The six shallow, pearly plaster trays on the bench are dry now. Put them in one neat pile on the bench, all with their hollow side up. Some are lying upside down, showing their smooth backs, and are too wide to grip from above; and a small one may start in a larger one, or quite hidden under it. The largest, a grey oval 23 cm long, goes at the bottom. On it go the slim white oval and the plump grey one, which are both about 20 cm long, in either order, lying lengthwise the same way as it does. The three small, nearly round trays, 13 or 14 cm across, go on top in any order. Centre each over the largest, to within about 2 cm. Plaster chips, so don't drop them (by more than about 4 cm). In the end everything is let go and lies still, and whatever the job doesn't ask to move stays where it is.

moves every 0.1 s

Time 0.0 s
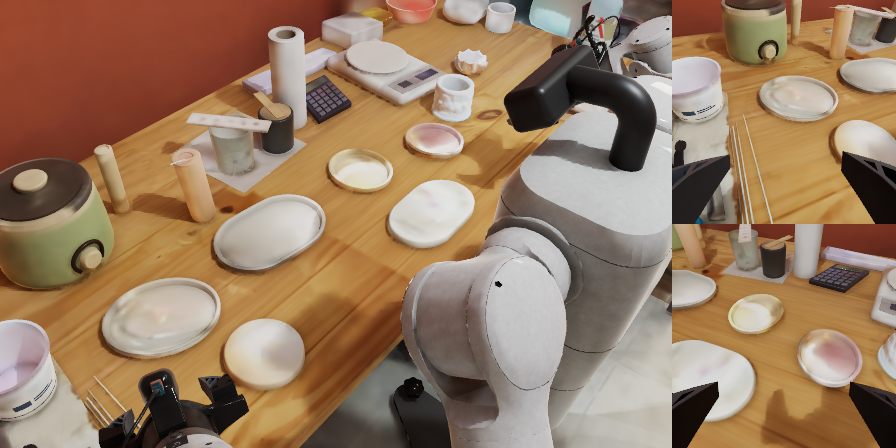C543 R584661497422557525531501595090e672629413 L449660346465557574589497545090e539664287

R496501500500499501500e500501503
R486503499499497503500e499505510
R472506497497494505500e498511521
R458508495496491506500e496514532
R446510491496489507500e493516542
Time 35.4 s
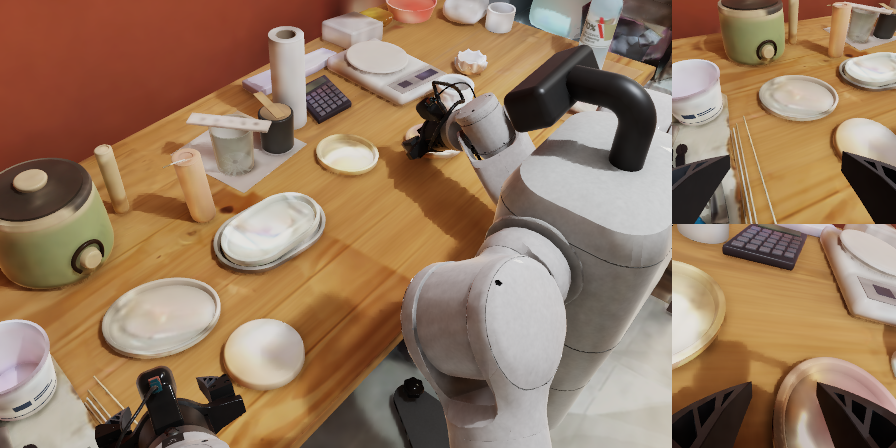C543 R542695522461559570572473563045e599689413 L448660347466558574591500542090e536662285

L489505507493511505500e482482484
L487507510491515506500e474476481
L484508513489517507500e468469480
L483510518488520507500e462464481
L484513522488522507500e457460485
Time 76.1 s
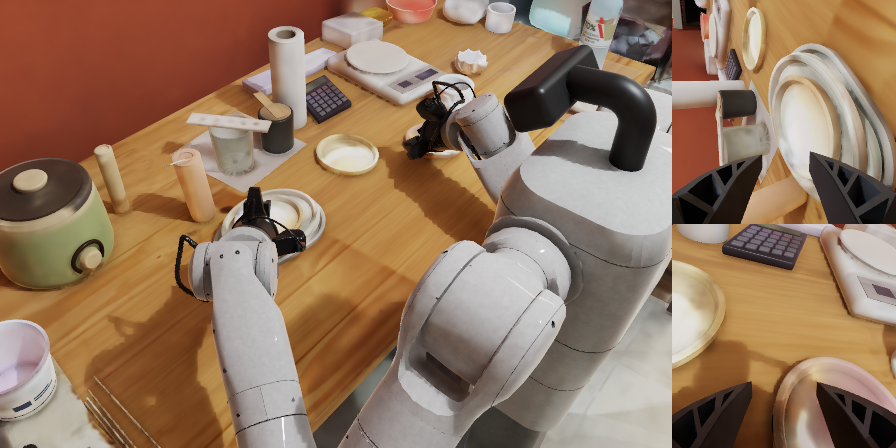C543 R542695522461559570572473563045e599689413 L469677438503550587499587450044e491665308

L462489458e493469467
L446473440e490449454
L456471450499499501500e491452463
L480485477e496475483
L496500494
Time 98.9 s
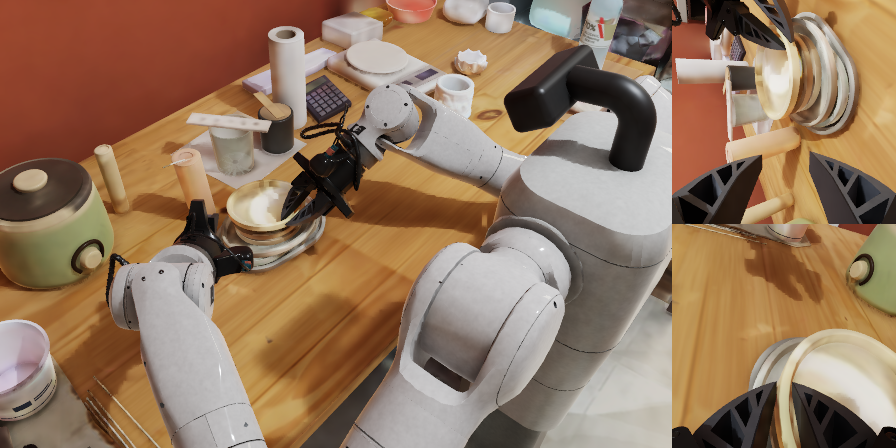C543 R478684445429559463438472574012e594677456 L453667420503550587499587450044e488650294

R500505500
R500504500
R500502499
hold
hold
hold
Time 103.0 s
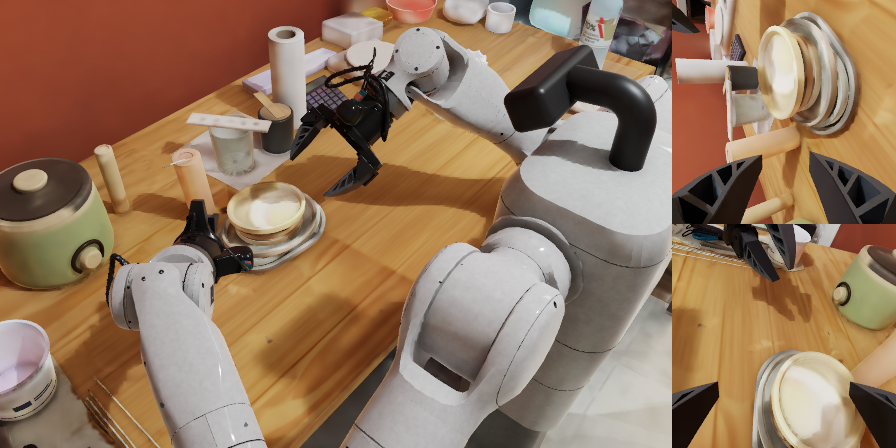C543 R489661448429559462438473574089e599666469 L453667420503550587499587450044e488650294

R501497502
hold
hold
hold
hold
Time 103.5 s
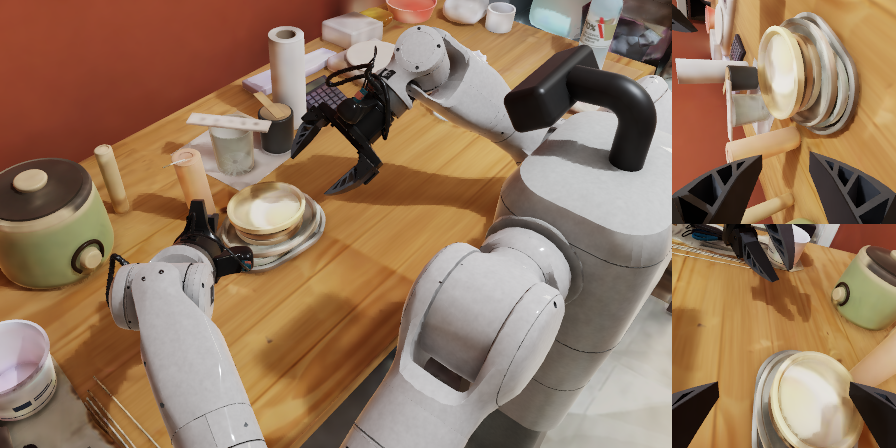C543 R489661448429559462438473574089e599666469 L453667420503550587499587450044e488650294

hold
hold
hold
hold
hold
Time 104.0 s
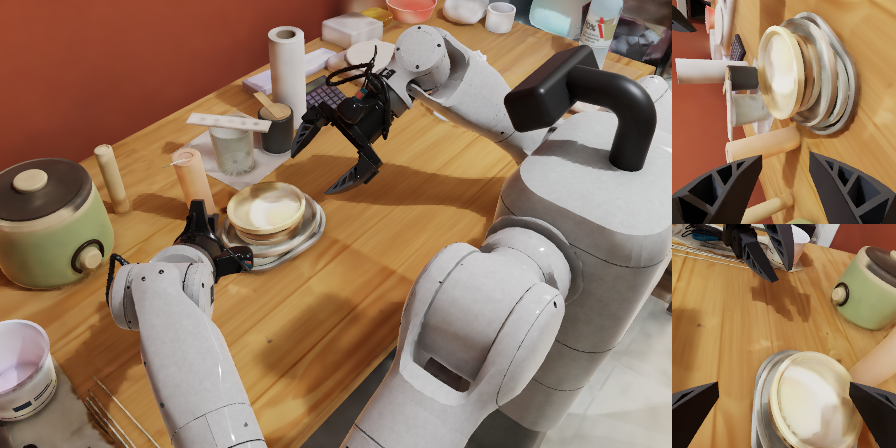C543 R489661448429559462438473574089e599666469 L453667420503550587499587450044e488650294

hold
hold
hold
hold
hold
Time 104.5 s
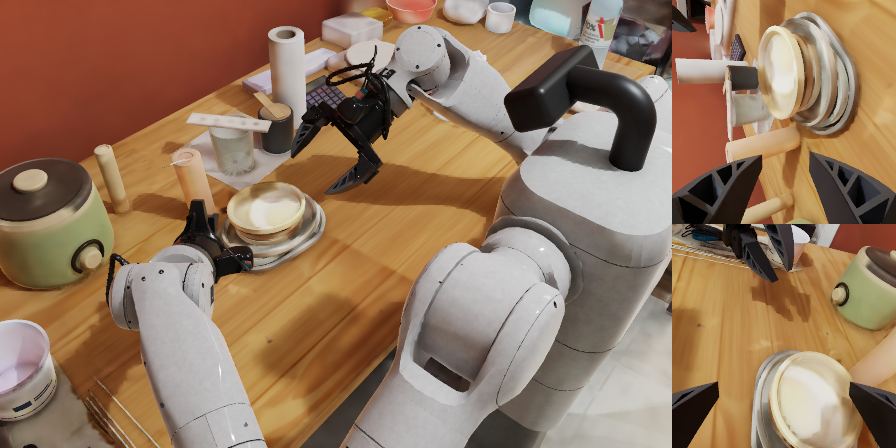C543 R489661448429559462438473574089e599666469 L453667420503550587499587450044e488650294

done
